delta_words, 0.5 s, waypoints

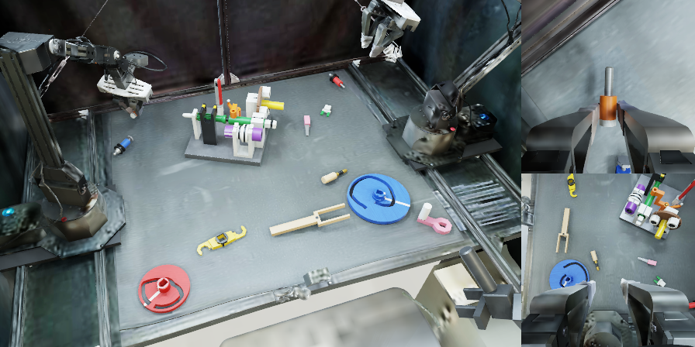R 235 514 831, -36 93 -12, -29 0 96, 28. L -372 817 981, 7 98 20, 95 0 -32, 15. Camera 864, 0 74 67, 100 0 0

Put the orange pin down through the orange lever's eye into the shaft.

R right 0 tipaway 0 open 1 L right 2 up 25 away 5 tipaway 1 close 15
